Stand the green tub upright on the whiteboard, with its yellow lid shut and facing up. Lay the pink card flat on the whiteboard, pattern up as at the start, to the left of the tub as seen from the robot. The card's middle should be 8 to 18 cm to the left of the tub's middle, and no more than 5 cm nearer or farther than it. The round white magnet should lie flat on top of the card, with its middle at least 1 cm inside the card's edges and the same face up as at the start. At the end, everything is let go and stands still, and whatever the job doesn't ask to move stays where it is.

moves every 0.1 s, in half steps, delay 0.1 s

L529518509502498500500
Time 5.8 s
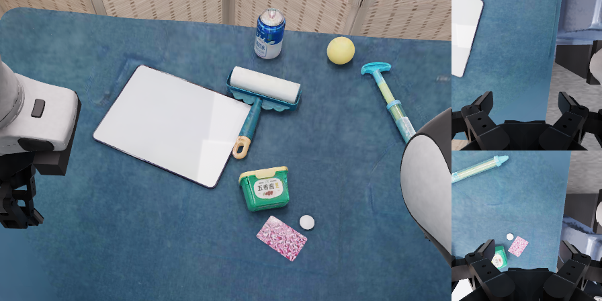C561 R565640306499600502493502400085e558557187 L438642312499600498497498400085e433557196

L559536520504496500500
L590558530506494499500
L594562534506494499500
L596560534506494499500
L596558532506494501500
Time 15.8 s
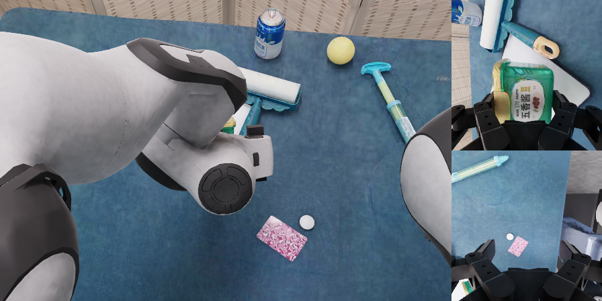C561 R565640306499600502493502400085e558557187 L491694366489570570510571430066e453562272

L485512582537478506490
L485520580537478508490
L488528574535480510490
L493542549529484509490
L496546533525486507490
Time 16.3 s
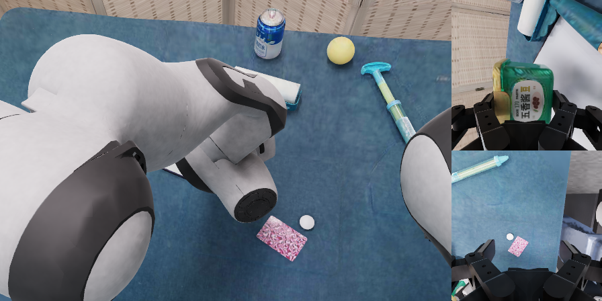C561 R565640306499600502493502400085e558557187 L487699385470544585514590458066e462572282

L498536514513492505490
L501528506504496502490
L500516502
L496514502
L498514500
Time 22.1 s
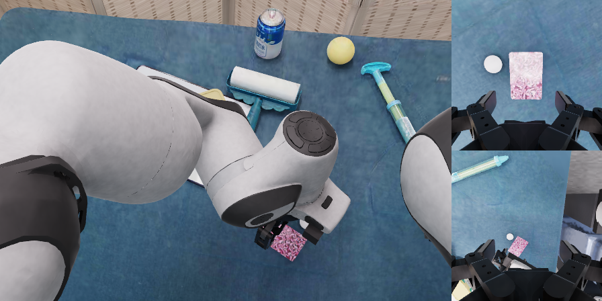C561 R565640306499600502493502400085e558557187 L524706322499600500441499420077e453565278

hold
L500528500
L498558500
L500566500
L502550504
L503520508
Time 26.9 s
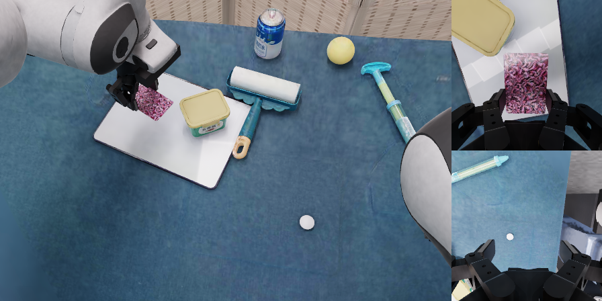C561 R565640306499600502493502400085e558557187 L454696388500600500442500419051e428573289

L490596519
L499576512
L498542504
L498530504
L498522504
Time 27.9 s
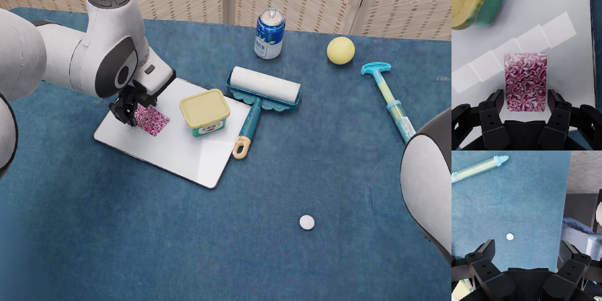C561 R565640306499600502493502400085e558557187 L452715391500600500441500419068e426584298

hold
hold
hold
hold
hold
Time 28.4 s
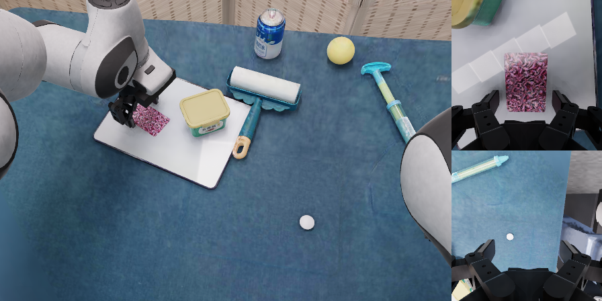C561 R565640306499600502493502400085e558556189 L452716391500600500441500419069e426583298

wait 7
R487536511500500500493 L500476500
R473570525500500500493 L502454500
R458608537500500500487 L502414496
R456614541500500500491 L501392492
R457612543500500500486 L493382475498500498505
R457612543500500500491 L488384461498500498505
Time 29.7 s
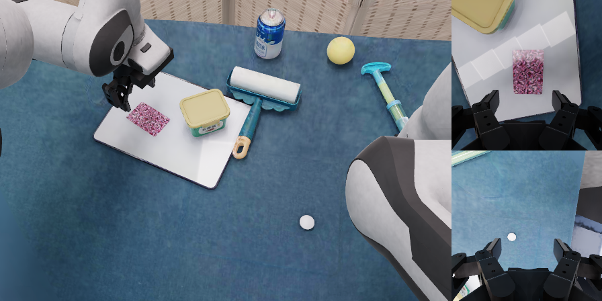C561 R556664314499600501493501400065e558552206 L452695391500600500441500419071e427574289

R455612543500502500489 L478406428498500498506
R456612541500502500494 L472422409
R455610543 L467446387500500500505
R457610545 L465456385
R464594538500500498500 L465464381500500498505
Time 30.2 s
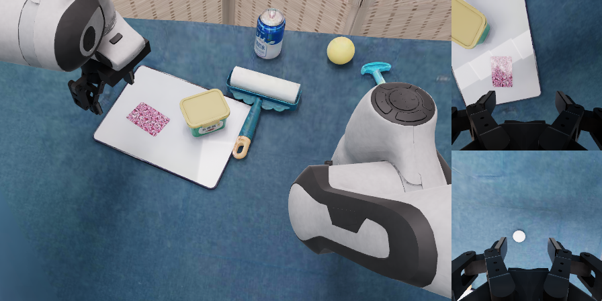C561 R545694324499600500493500400054e557550238 L444676369499600500441499419080e431557266

R470580534 L463464383
R484538520 L463462385
R495510509 L465462383
R504492500 L465462383
R502496498 L463462383
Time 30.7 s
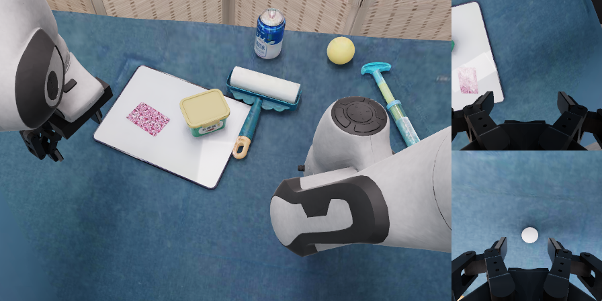C561 R541703328500600501493501400054e556555255 L434666341500600500441499419083e443550235

L465464383
L465464383
L471470401
L475474418
L491490459
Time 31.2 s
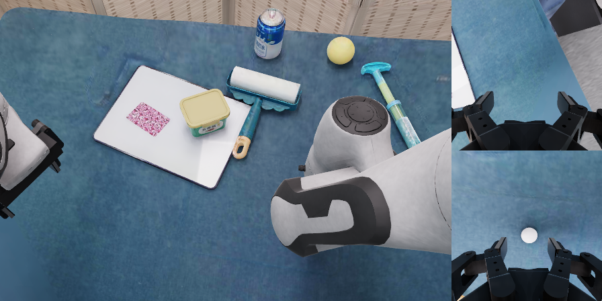C561 R541704328500600500493500400054e556555254 L426657315500600500441500419083e453554208

L498498486
L502504502
hold
hold
hold
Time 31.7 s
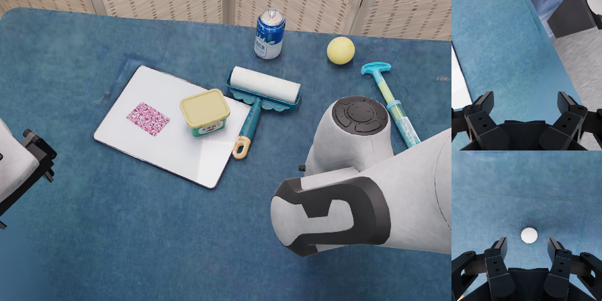C561 R541704328500600500493500400054e556556256 L425657313500600500441500419083e454556204

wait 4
R496526496
R493554493
R494560497
R498544502
R501518506
R500514500
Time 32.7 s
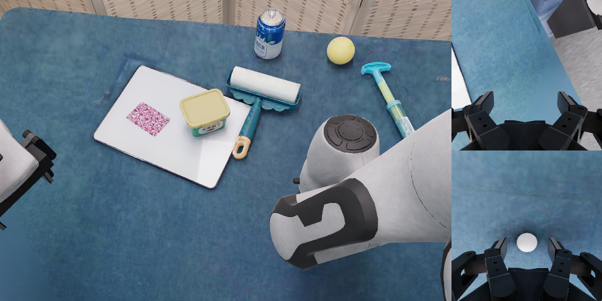C561 R540715327500600500493500400054e555560264 L425657313500600500441500419083e454556204

R500508500500500500460
R500502502500500500460
R500498502500500500460
R500498498500500500460
R500496498500500500469
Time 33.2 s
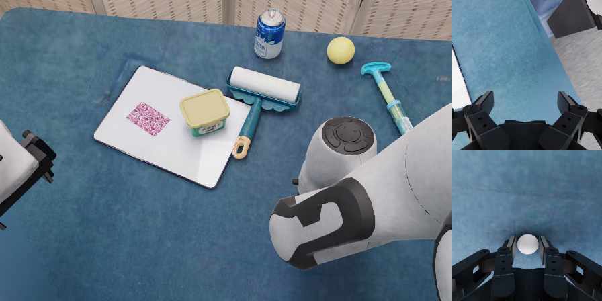C561 R540715327500600500493500400027e555560265 L425657313500600500441500419083e454556203

R500494498500500500473
R500486498500500500473
R500478498500500500473
R500460498
R500448498
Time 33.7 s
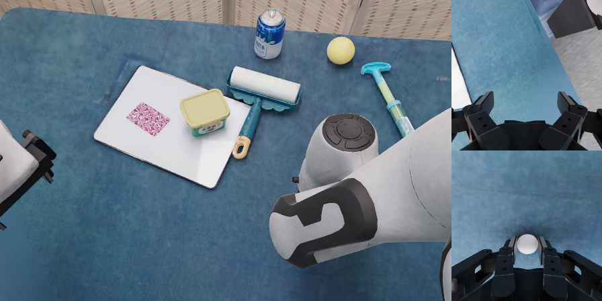C561 R540711327500600500493500400027e555559262 L425657313500600500441500419083e454556203

R502464496
R500488496
R500508496
hold
hold
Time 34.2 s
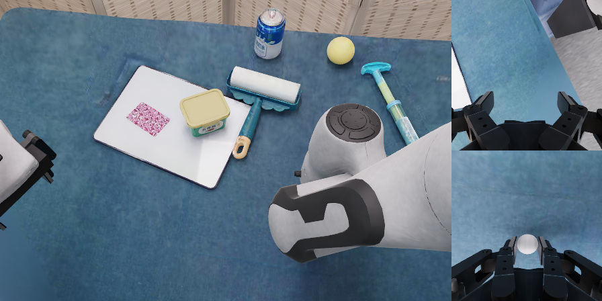C561 R540707327500600500493500400027e556555255 L425657313500600500441500419083e454556203

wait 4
R500464500
R498428502
R472402519
R443408534
R414452560
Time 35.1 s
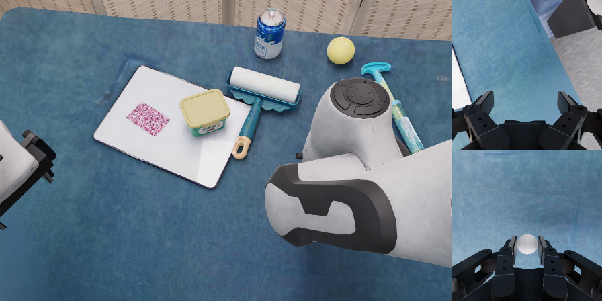C561 R534690331500600501493501400027e555553248 L425657313500600500441500419083e454556203

R405480571
R402504577
R402504577
R402498575
R402500575
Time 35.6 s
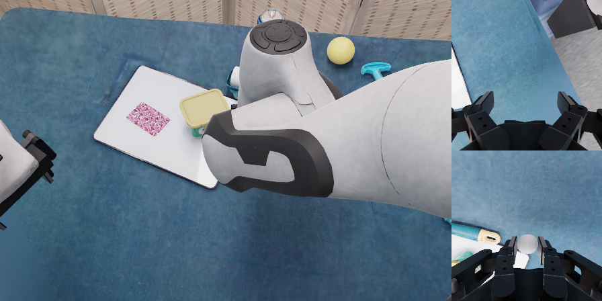C561 R506687351499600500493500400027e548560262 L425657313500600500441500419083e454556203

R402504577
R404504579
R404500579
R402500577
R402502577
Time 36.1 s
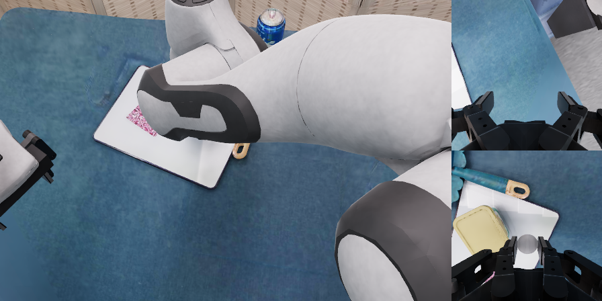C561 R483687368499600500493500400027e539574277 L425657313500600500441500419083e454556203

R402504579
R406514579
R406526577
R428566560
R449596546
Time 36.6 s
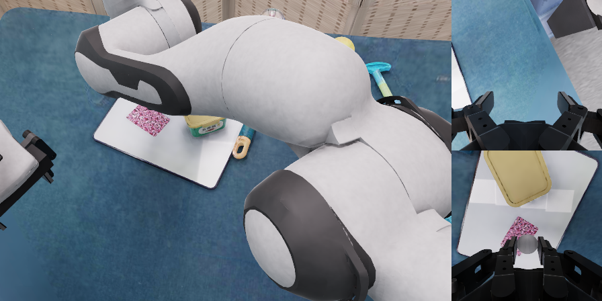C561 R459694386499600500493499400027e527597289 L425657313500600500441500419083e454556203

R479596525
R493574513
R500540504
R500532502
R500524502
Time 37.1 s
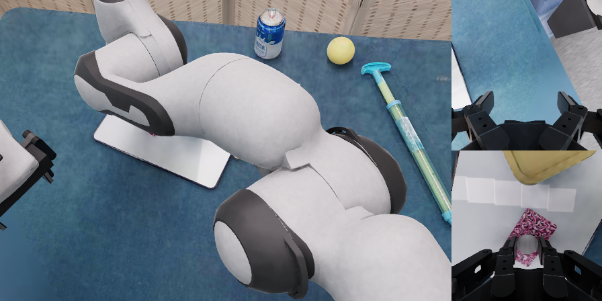C561 R456711389499600499493499400027e521614294 L425657313500600500441500419083e454556203

R498518502
R500506502502500498519
R500502502502500498519
R500502500500500498519
R500502500500500498511
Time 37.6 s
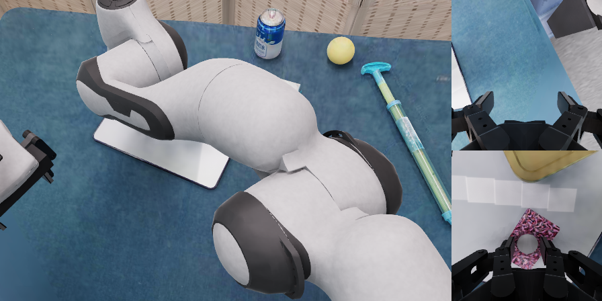C561 R456713389499600499493499400044e521616294 L425657313500600500441500419083e454556203

R500504500
hold
hold
hold
hold
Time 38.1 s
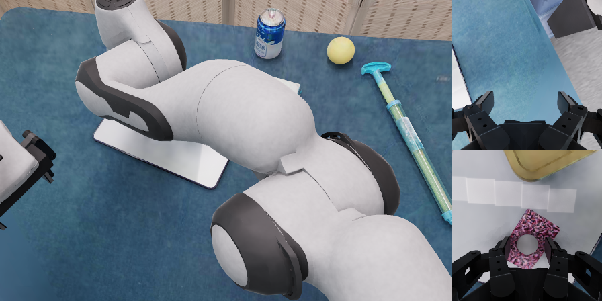C561 R456713389500600499493499400046e521617294 L425657313500600500441500419083e454556203

hold
hold
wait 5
R500484500
R500468500
R502440500500500500512
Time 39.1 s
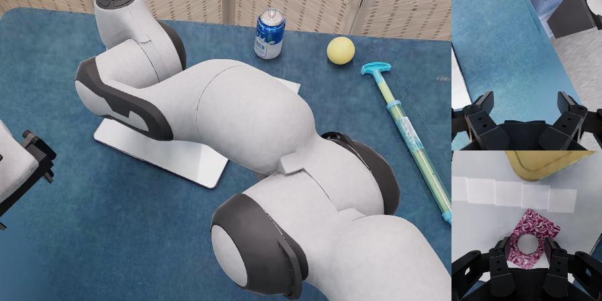C561 R456711389500600500493500400046e521615293 L425657313500600500441500419083e454556203

R502428498500500500512
R502416496500500500535
R502410496498500500527
R502422496498500502525
R500436496498500502516
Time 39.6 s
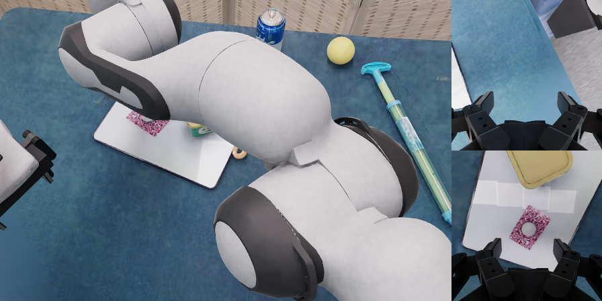C561 R456688389500600500493500400081e522606291 L425657313500600500441500419083e454556203

R500474496498500502507
R500494496
R498504498
hold
hold
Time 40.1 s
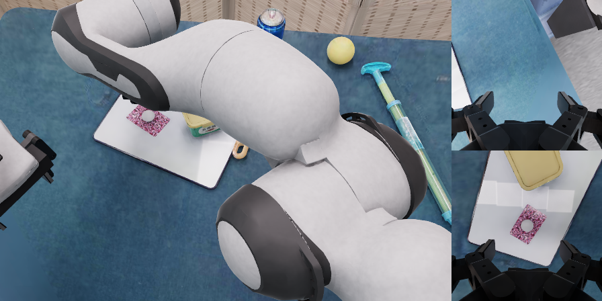C561 R456686389500600500492500400084e522603291 L425657313500600500441500419083e454556203

hold
hold
hold
hold
hold
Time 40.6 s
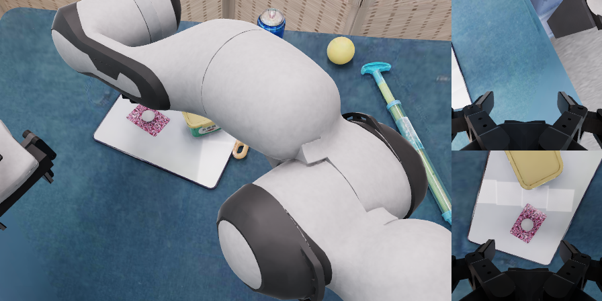C561 R456686389499600499493499400084e523603291 L425657313500600500441500419083e454556203

hold
hold
hold
hold
hold
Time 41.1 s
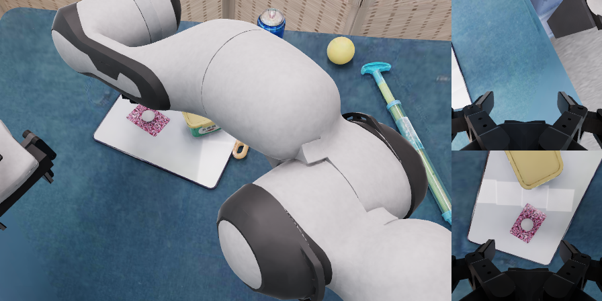C561 R456686389499600499493499400084e523603291 L425657313500600500441500419083e454556203

hold
hold
hold
hold
hold
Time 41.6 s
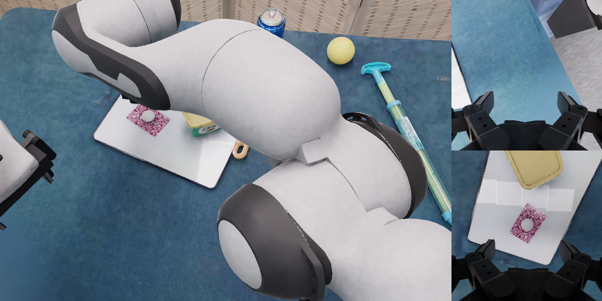C561 R456686389499600499493499400084e523603291 L425657313500600500441500419083e454556203

done
